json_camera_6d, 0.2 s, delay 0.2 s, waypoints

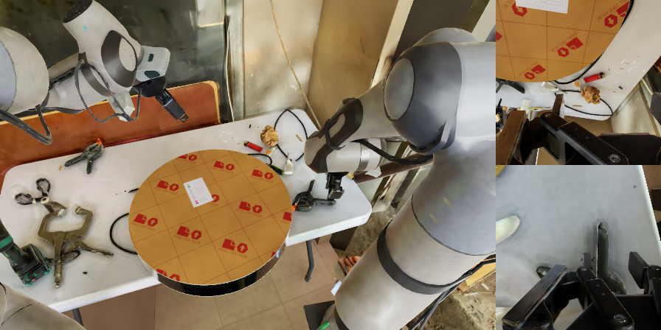R 260 87 1007, 0 68 73, -6 73 -68, 44. L -192 -148 877, 36 41 84, -58 -61 54, 88. Camera 865, 0 -68 -73
{"right": {"position": [0.260, 0.087, 1.007], "rotation": [0.998, 0.045, -0.047, -0.065, 0.728, -0.682], "gripper": 0.044}, "left": {"position": [-0.192, -0.148, 0.877], "rotation": [-0.730, 0.684, -0.017, -0.580, -0.606, 0.544], "gripper": 0.088}}

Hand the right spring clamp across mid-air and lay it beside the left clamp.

{"right": {"position": [0.257, 0.085, 1.009], "rotation": [0.998, 0.046, -0.041, -0.062, 0.733, -0.678], "gripper": 0.044}, "left": {"position": [-0.187, -0.153, 0.876], "rotation": [-0.729, 0.684, -0.002, -0.569, -0.604, 0.558], "gripper": 0.088}}
